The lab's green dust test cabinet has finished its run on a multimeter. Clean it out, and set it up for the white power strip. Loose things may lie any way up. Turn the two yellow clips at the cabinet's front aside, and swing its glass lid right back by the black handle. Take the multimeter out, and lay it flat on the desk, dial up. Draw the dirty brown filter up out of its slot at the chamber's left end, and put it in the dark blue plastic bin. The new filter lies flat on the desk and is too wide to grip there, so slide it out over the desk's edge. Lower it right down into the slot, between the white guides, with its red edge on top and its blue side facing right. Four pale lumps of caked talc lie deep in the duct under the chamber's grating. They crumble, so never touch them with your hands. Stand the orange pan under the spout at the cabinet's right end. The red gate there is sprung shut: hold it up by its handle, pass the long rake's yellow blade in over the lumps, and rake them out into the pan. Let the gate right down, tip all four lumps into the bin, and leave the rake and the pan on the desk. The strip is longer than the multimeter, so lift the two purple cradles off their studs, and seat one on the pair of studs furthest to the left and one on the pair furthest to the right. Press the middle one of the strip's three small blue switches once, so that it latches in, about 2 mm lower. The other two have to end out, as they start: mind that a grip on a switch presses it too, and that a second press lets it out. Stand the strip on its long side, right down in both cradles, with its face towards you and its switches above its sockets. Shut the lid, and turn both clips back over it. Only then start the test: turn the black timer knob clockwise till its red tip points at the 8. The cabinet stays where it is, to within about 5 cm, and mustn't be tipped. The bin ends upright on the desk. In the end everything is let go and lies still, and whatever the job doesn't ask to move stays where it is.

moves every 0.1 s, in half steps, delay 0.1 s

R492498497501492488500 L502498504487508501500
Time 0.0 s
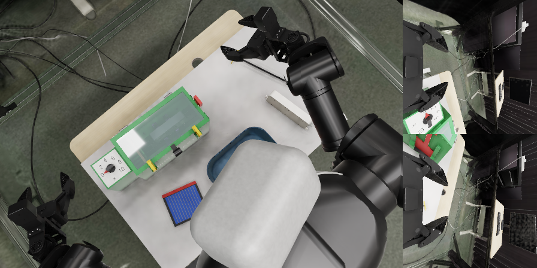C579 R517758376433559545555498584093e595718272 L391757264464556575589498545093e487719177

R487496494500482476500 L504498508476516503500
R473484494500470464491e535472604 L506486519464528507491
R467482492502464455491e528458633 L511488520454536507491e364458472
R457478488504456445485 L509480526444544510485e331434488
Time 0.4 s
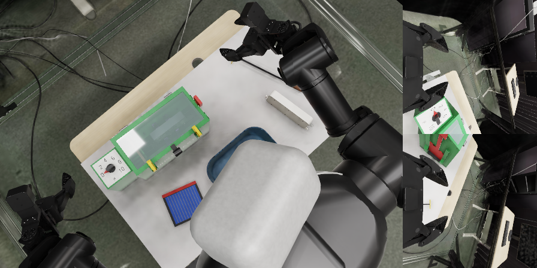C579 R515758374443575533538488592087e597711290 L393757266475573564595508529087e470714176

R452480484503450439489 L510484524436548512489
R453478487504448435486 L511486527433550512486
R461478493505450433490 L509488523432550511490
R460474495512446436486 L505484518433550520485
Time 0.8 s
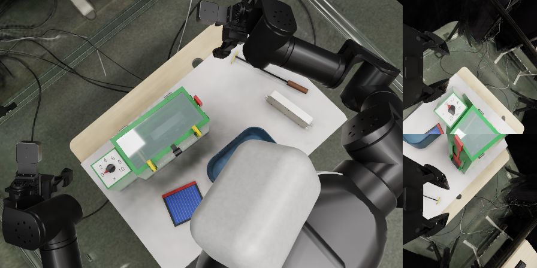C579 R507756370468593518501482598073e592697317 L396754270487592536598517493074e442699180

R465472498519444438490 L503482517434552525489
R472466495532440447493 L507476515444558536492
R474462492541438458500 L508470513454564546500
R482466480545438470500 L521472512470564547500
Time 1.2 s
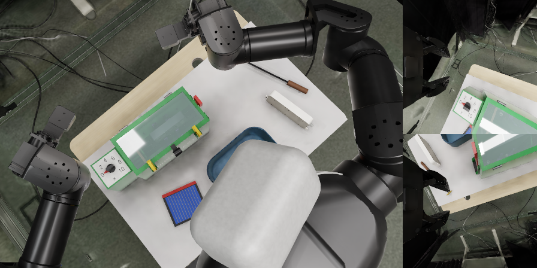C579 R501750368499596528455475586062e576679333 L398750274474596504583525450061e428681196

R484466477549436478500 L526472511481564550500
R491470474550436481500 L530472506483564549500
R491472474548436482500e519482508 L530474506483564549500
R491470474547438481500 L528474505483562549500e491486474
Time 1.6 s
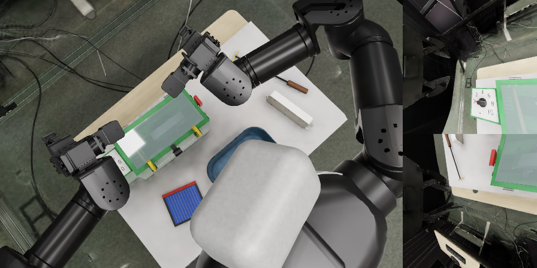C579 R496741363490578562416460536061e576671336 L403741278439578514532540414061e424673196

R493472475548440480500 L528474502483562549500e491488467
R493476464544436479500 L537480499482564544500
R498482450537436477500 L546484500480566540500
R504502416511446474488 L582506490474560516488
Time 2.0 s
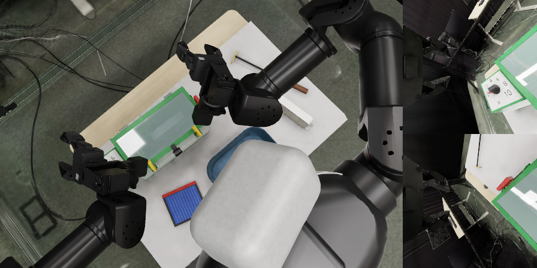C579 R494736357470560574406468488061e580668338 L409736280428560536482534408061e422670191

R512522387488456468488 L611526479465552495488
R508526375477462470482e512482503 L624528481464544482481
R510530376473468469487e498490503 L624530481464538478487
R510528376471472468489 L625530484464536475488
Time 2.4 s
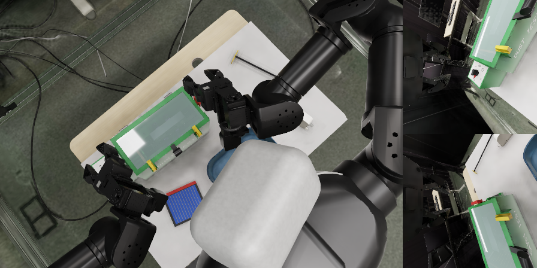C579 R497743331465576555410489458043e582663339 L434742276449575542448511415042e420663187

R505526375473470469494 L627530485464538475493e500494529
R503524383473470472494 L619524492469536479493e500502539
R504524389475472473500 L615524491469532479495
R500516415482480480500 L591520494475526483500
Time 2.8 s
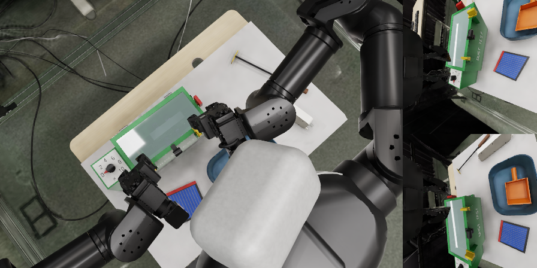C579 R500750305476592531419499441035e576662339 L460750271473592528429501430034e420661193

R497512437486484485500e469514496 L562512501483520489500
R497508469493492493500e488512497 L529506500492510494500
R497502491 L507498505
L498498503
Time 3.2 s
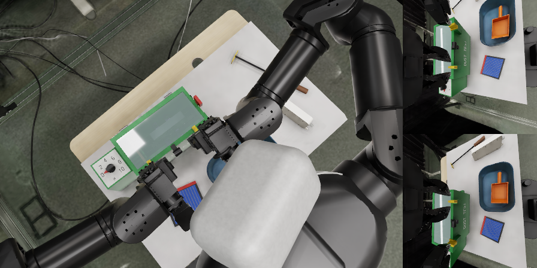C579 R500751297480595524423500436035e571663339 L468751271480595523423500436033e421661200

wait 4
R494518505 L495518507
R489534512 L489534512
R494542513 L490542508
R496540509 L492540504
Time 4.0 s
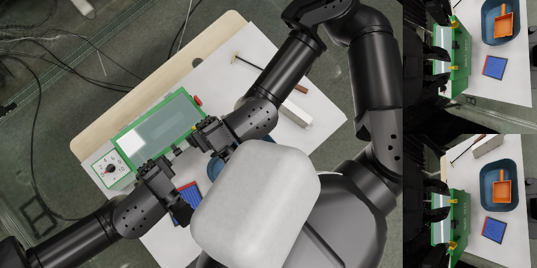C579 R498756300480595524423500436035e570664338 L466756273480595524423500436033e421662201

R501524503500500500473 L497524501500500500473
R503508499500500500473 L499510497500500500473
R502502497498498499481 L502504497500500500481
R501502498498498499495 L502504497500500500495
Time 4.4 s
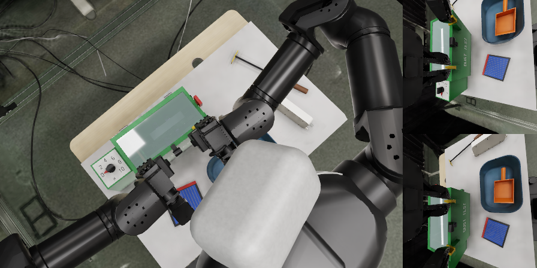C579 R497759300480595524423500436010e570665338 L465759274480595524423500436010e422664202

L502502497
L502502497
L502502497
L502502497
L502502497
L502502497
L502502497
L501502498
hold
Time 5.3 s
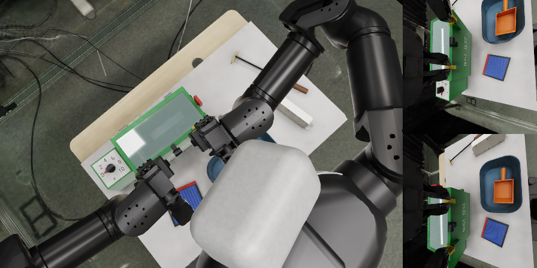C579 R497759300480595523423500436008e570664338 L465759274480595524423500436008e421662201

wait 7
R501500498500486500500 L503502499500514500500
R501500498500470500500 L503502499500530500500
R500500500502454501500 L503502499498548499500
R500500500502442501500 L503502499497560501500
R500500500500430500500 L501500498499572502500
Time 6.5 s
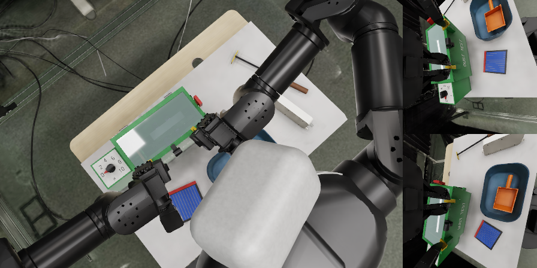C579 R497759299473595516448500415008e571658340 L466759274489595529407500464008e420657200

R500500500501422498500 L501500498500578500500
R500500500501420498500 L499500497500580500500e498464506
R501500503503418499500e492468502 L498500499499582502500e501472513
R501500503502420501500e493476500 L498500499499580502500
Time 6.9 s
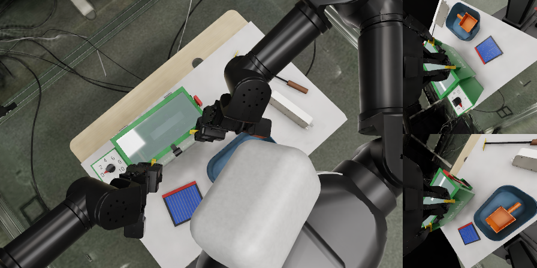C579 R497759299469595500498500400008e570649341 L467759274505595532401500516008e419649201

R499498502500424500500 L498500499499576502500
R501498503503434499500 L497500498499566502500
R501498503503444499500 L496500499501556503500
R501498503502458501500 L496500499501540503500
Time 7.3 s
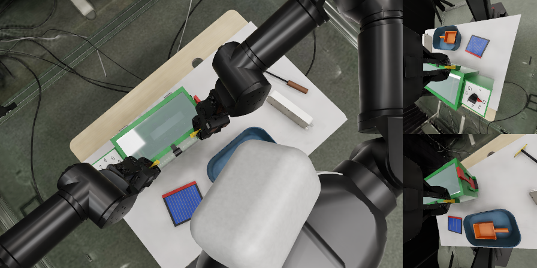C579 R497759298474595483553499415008e568644341 L468759273522595523426500568008e420644205

R501498503502470501500 L496500499501530503500
R498500503502484501500 L494500501499516502500
R498500503 L494500501
L494500501
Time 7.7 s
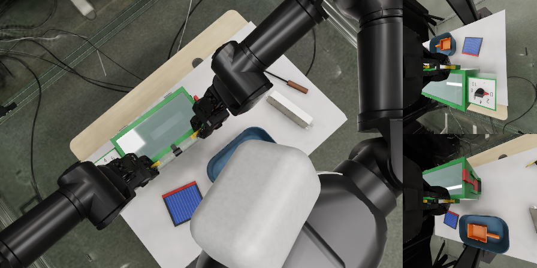C579 R498759298476595479564499423008e567641341 L468759273525595520436500577008e420642207

L494500501
L494500501
L494500501
L494500501
L494500501
L496500502
L496500502
L494500501
L494500501
L496500502
R499498502502500501522 L496500502501498503522
R499498502502500501522 L494500501501498503522
R501498498500500500517 L502498504503500499517
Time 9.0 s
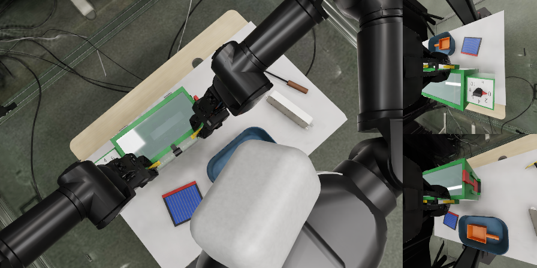C579 R497759299476595481564501423024e567641341 L466760273523595519435500576023e420642207

R502500494498500499507 L504496505501502498507
R502500494 L505496503
R502498494 L504496508
R502498494 L504498508
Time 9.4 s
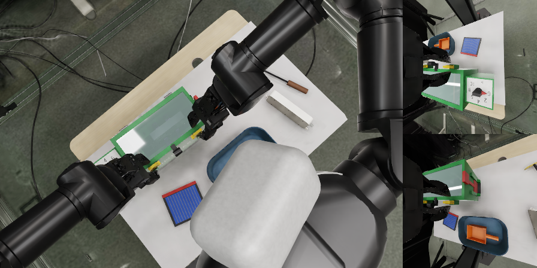C579 R497759299476595481564501423030e567640341 L466759272523595519436501577029e420641206

R502498494 L505498506
R508468498498506499500 L504468505503496499500
R517438504498512499500 L505440503502492501500
R527444524501536498500 L511448515501472503500
R544466535502556494500 L520470524499456504500
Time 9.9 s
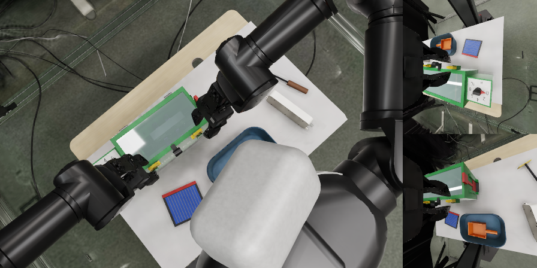C579 R501753301476596483557500418030e571638341 L466754272521596519430501571029e420639206

R561480539502568489500 L532486524495444504507
R562480545502576489500 L536490529495436504507
R566482545500578490500 L536492529493432503509
R567484544498578489500e590522489 L534492528493430503506
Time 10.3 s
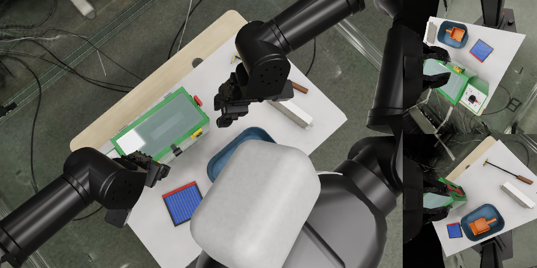C579 R513748310478598498509500400030e585638341 L471751275508597521406501534034e422642211

R570486543496576488500e592526483 L535494527493430500508e509546523
R568486539494578491500 L537496523491430499506e508552520
R568486542494578491500 L537496523492430497500
R571486541491578492500 L540494523493432495500
